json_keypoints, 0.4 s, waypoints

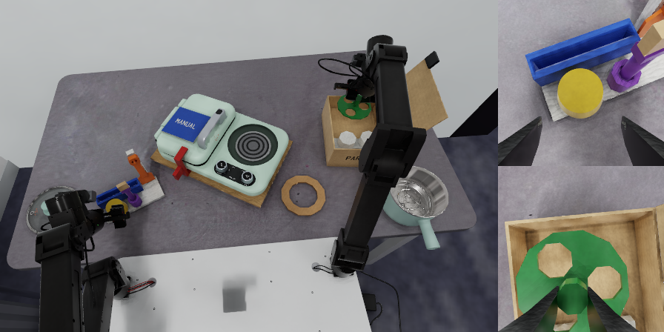R 453 -426 171, 34 -9 -94, -26 -96 0, 23. L 182 331 93, 57 3 -82, 4 -100 0, 65. Camera -146 -44 865, 50 -3 -87, -9 -100 -1
{"right": {"points": [412.3, -414.6, 283.2, 458.8, -405.1, 170.9, 447.5, -446.5, 170.9]}, "left": {"points": [113.5, 328.1, 191.3, 183.9, 288.8, 92.8, 180.1, 374.0, 93.0]}}

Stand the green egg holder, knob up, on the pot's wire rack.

{"right": {"points": [270.0, -405.2, 318.6, 317.0, -424.5, 208.9, 298.4, -447.7, 209.1]}, "left": {"points": [113.6, 328.1, 191.4, 183.9, 288.5, 92.7, 180.0, 374.4, 93.0]}}
